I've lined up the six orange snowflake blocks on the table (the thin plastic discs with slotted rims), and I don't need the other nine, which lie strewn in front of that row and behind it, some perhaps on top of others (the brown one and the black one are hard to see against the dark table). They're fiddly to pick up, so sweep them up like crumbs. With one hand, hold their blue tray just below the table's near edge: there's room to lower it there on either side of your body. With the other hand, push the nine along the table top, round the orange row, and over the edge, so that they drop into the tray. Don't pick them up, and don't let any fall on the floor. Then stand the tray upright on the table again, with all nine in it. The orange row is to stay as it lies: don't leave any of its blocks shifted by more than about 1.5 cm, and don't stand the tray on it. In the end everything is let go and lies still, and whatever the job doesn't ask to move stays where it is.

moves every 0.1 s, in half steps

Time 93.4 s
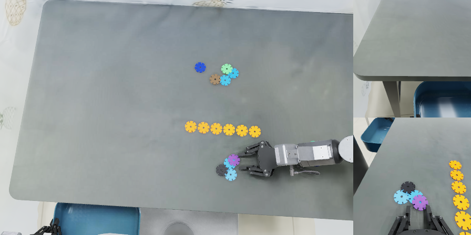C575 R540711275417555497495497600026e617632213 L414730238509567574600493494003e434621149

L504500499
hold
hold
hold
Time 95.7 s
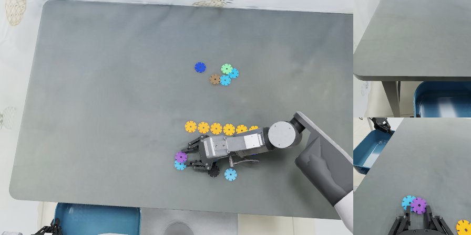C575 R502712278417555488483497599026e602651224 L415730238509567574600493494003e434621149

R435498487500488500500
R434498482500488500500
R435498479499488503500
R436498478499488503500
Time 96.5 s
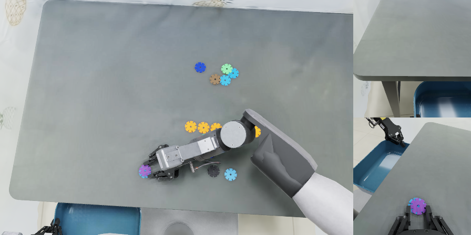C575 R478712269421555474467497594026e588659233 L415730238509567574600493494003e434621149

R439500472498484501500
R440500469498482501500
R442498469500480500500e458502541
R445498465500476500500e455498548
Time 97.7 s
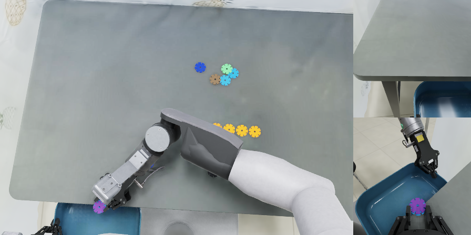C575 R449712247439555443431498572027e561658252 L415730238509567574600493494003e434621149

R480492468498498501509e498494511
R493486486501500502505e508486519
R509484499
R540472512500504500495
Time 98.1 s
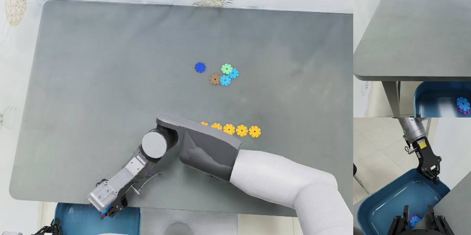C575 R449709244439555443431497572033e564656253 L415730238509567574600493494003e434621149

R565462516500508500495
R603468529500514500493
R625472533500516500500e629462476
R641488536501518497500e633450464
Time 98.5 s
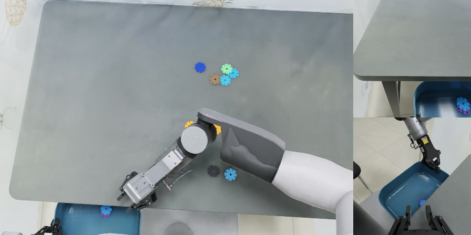C575 R469702249433554449438497578026e584651249 L415730238509567574600493494003e434621149

R645496538502518499500
R645500538502520499500
R644504537501520497500
R643504535499518498500
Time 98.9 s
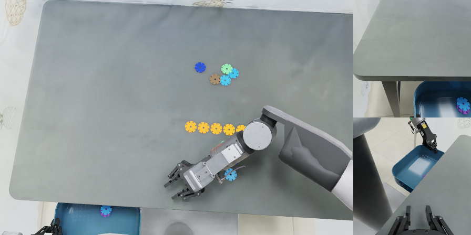C575 R497701256427554458448496585026e606640239 L415730238509567574600493494003e434621149

R646508535499518498500
R643520535499520496500
R640528534499520496500
R624532529498516497500
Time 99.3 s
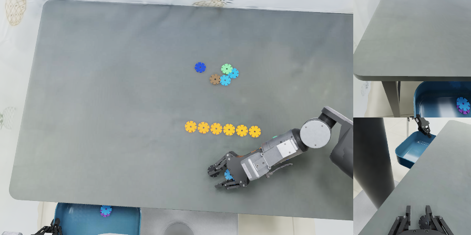C575 R524704263422554467459497591026e616630229 L415730238509567574600493494003e434621149

R610534526499514496500
R573526518501510497500
R548518510499506498500
R521508505
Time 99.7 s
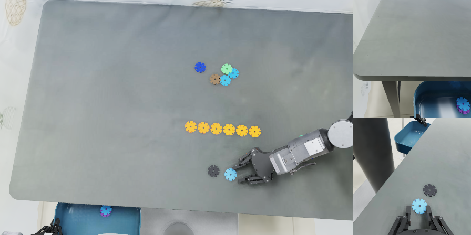C575 R538708267421555471464497593026e618627227 L415730238509567574600493494003e434621149

R508504502
hold
hold
R493498507500494500500
R485498513500488500500
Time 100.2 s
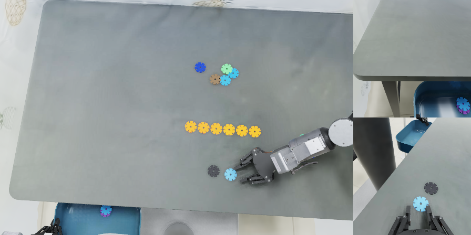C575 R538709267422555469462498592026e618628228 L415730238509567574600493494003e434621149

R484508516501492502500
R492520510
R500520500
R498514497e499494513
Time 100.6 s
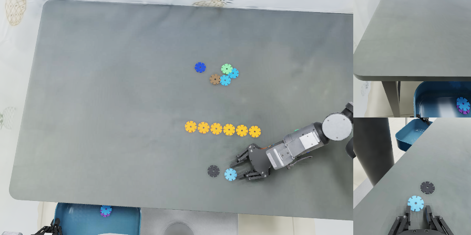C575 R536711269422554468460497592026e616630230 L415730238509567574600493494003e434621149

R490508490e504488509
R488504486
R479502473501510497500
R471502464499518498500
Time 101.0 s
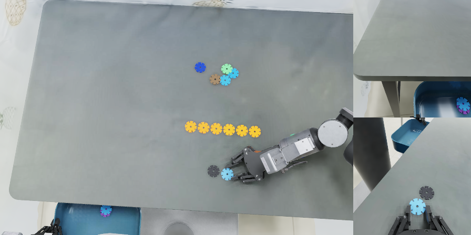C575 R532711267421555473465496594026e617628229 L415730238509567574600493494003e434621149

R470502457497524499500
R468500461497528499500
R467500462497530499500
R465500466497530499500
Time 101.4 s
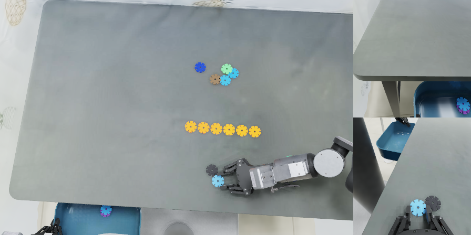C575 R526711262417555491486496599026e620623222 L415730238509567574600493494003e434621149

R463500467496528501500
R461500471496526501500
R454500476498526501500
R450500476498526501500
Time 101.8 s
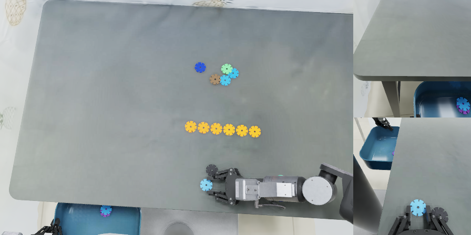C575 R518711259417555509508496600026e621622218 L415730238509567574600493494003e434621149

R441500478497524502500
R433498481498522501500
R428498484498516501500
R428498487497510502500
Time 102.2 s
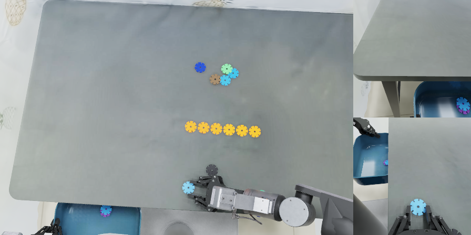C575 R506712258419555521522496597026e619628217 L415730238509567574600493494003e434621149

R428498494
R429498496
R430498500498496501500
R429498503500494500500e464554511
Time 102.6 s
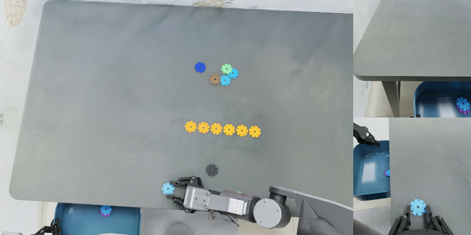C575 R492712257419555520522497597026e613638220 L415730238509567574600493494003e434621149

R430498504501488502500e461554514
R431498502499484503500
R433498505501478502500
R431498506503474501500
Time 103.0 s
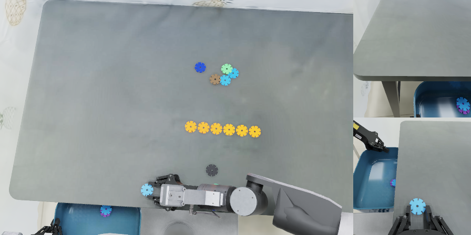C575 R479712257417555509509498600025e605647225 L415730238509567574600493494003e434621149

R436498503502470499500
R441498499500468500500
R450498501501470502500
R456498499503470501500
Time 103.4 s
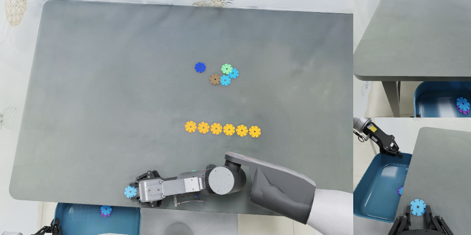C575 R468712256417555490487498599025e596652236 L415730238509567574600493494003e434621149

R461498496503470501500
R463498496503472501500
R467500494502472499500
R467500491500470500500
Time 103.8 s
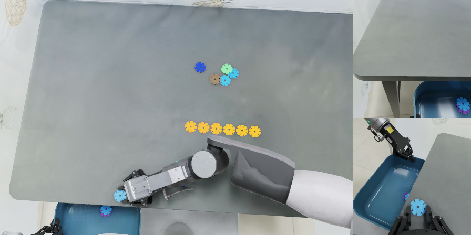C575 R463712254420555475469498595025e589653244 L415730238509567574600493494003e434621149

R466498489501470502500
R468500488503470501500
R468500486502468499500
R470500484502468499500
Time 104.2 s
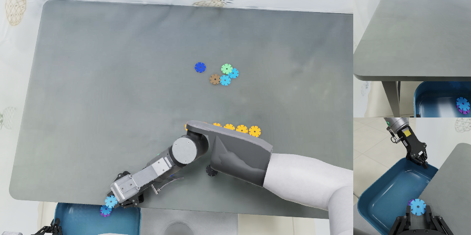C575 R456712250429555456446498584025e577653252 L415730238509567574600493494003e434621149

R462498477501478502500e445510516
R458500468500488500500e455514502
R472500473
R489502488
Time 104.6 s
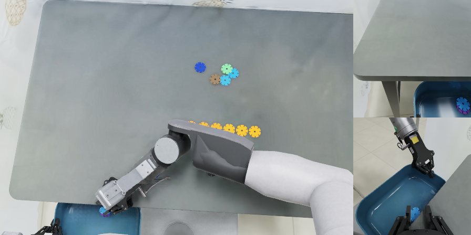C575 R450711246432554451440497580025e569655255 L415730238509567574600493494003e434621149

R501506497500500500509
R501506497500500500509
R499506498500500500506
R499504498
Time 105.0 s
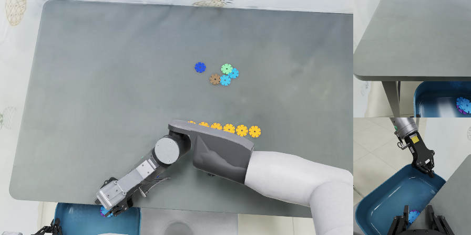C575 R450712246432554450440497580034e569655254 L415730238509567574600493494003e434621149

R499504498
R502504499
R502504499
R501504497
R501504497
R502504499
R502504499
R502504499
R502504499
R502504499
R503504501
R504496499
R506488501
R531470510500504500496
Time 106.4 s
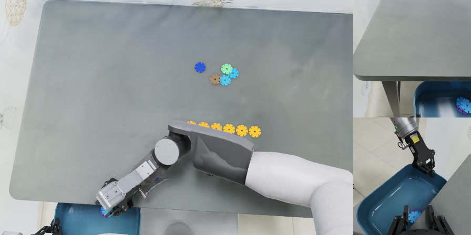C575 R452711245432555451440498580034e572654254 L415730238509567574600493494003e434621149

R554452519501506502500
R593452536501512502493
R620458544501516502495
R639476550503520501500
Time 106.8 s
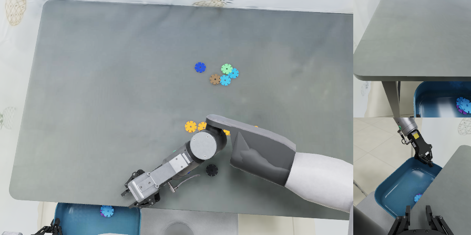C575 R467704250429555456446498584027e587649251 L415730238509567574600493494003e434621149

R642484548501520502500
R647494547500520500500
R648498549500520500500e586446428
R644508546500520500500e569450431
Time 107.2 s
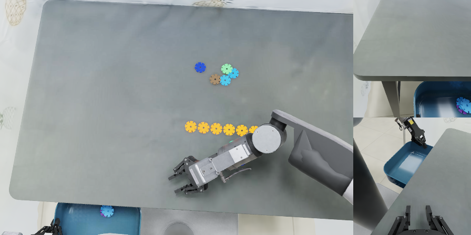C575 R500703261423554467459497591027e609637237 L415730238509567574600493494003e434621149

R640516544500520500500
R628526541501518497500
R612528539501516497500
R576520525500512500500
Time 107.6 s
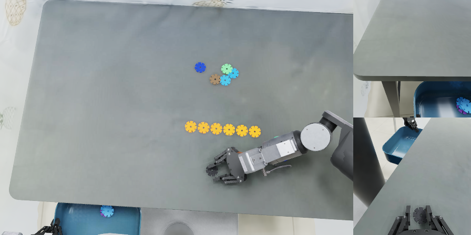C575 R523708268420555476470498595027e616630229 L415730238509567574600493494003e434621149

R549512518500508500500
R518502509
R506496508
R498494504
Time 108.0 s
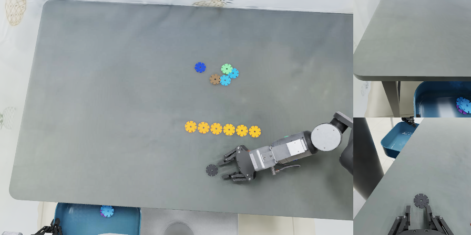C575 R527710269420555478472499596027e617629228 L415730238509567574600493494003e434621149

R498494504
R498494504
R498492504
R498494504
R499496503
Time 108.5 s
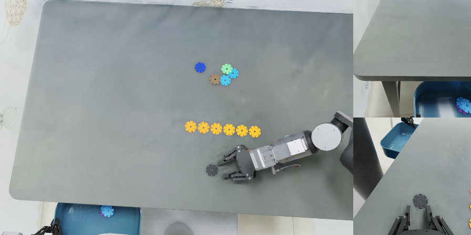C575 R527709269419555478472498596027e617629229 L415730238509567574600493494003e434621149

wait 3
R489510502500494500500
R482520505500486500500
R482518505501490502500
R491512504
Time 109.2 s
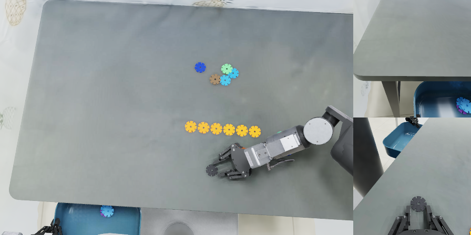C575 R525711270420554473467497594027e614632231 L415730238509567574600493494003e434621149

R489508498500502500500
R478504496499504498500
R466502489499512498500
R458500488500518500500
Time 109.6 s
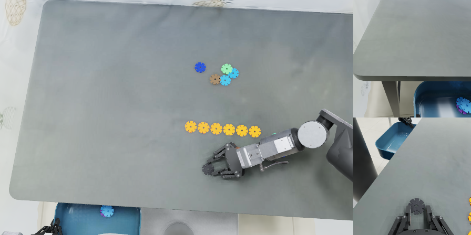C575 R521711271419555478472496596027e614633231 L415730238509567574600493494003e434621149

R445500480498522501500
R430502480498524501500
R421502474497518499500
R420500475498512501500
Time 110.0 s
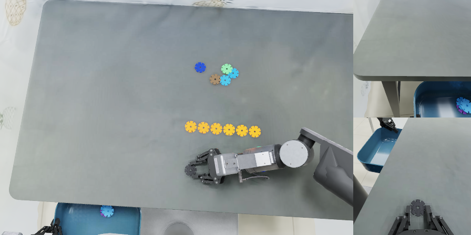C575 R509712270417555492488496599026e614634228 L415730238509567574600493494003e434621149

R418500476
R419500478
R418500479498492501500
R416500477498488501500
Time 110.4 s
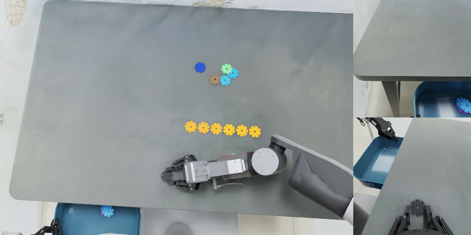C575 R491712265417555491487497599026e608642231 L415730238509567574600493494003e434621149

R419500481498484501500
R422500479498480501500
R422500476500476500500e439542535
R421500474500474500500e433540537
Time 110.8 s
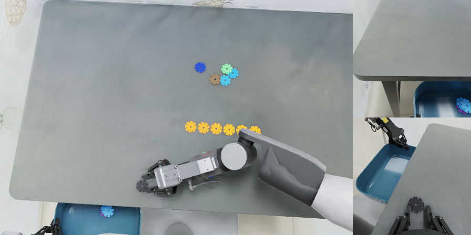C575 R478712261419555480474498597026e598649237 L415730238509567574600493494003e434621149

R429500474501474502500
R437500475501472502500
R443502471500472500500
R443502471500472500500
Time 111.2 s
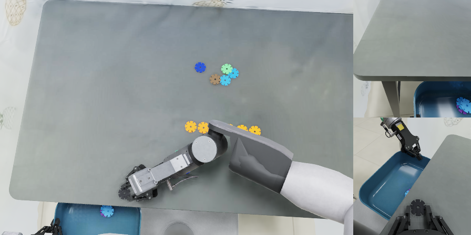C575 R464712255425554463454498589026e584654246 L415730238509567574600493494003e434621149

R448502468500472500500
R453502467502474499500
R456502465502482499500
R458500464500488500500
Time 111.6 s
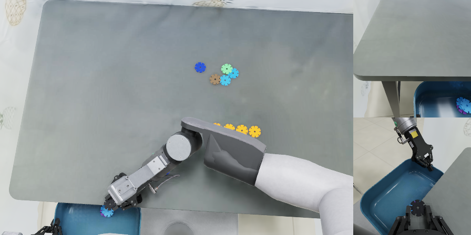C575 R455712248431555452441497581026e574656251 L415730238509567574600493494003e434621149

R468498468500494500509
R477496477500498500509
R490490490500500500505
R501484497
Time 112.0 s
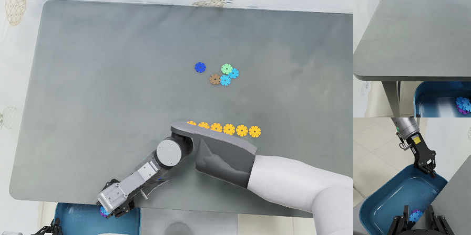C575 R452711245432555451440497580034e571656252 L415730238509567574600493494003e434621149

R521474524500508500495
R540466548500514500495
R566468578502522499493
R583472596502526499500
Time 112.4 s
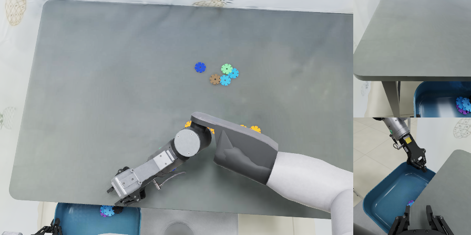C575 R461704255427554458449498586028e581653250 L415730238509567574600493494003e434621149

R594486608502528499500e573478472
R595494609502530499500e563480468
R595500607500530500500
R597504606500530500500
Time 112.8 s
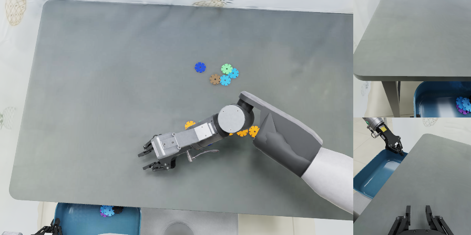C575 R479701277420554474467497594026e594648245 L415730238509567574600493494003e434621149

R599508609499530498500
R599508609499530498500
R598506610501530497500
R599504612501532497500
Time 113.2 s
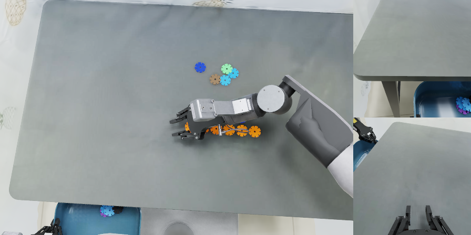C575 R498702298416554491487497599026e600644243 L415730238509567574600493494003e434621149

R599504612501530497500
R599508609501530497500
R595516607500530500500e493502505
R593524603500528500500e485508510
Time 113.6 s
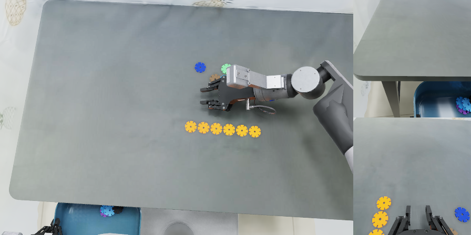C575 R515703317416554506505497600026e602642243 L415730238509567574600493494003e434621149

R576528589500526500500
R565528577499522498500
R545520554500514500500
R527512535500510500500
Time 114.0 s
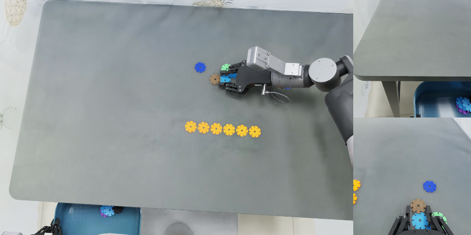C575 R530708333419555519520497598026e598643247 L415730238509567574600493494003e434621149

R506512515
R493512505
R493512500
R496514498
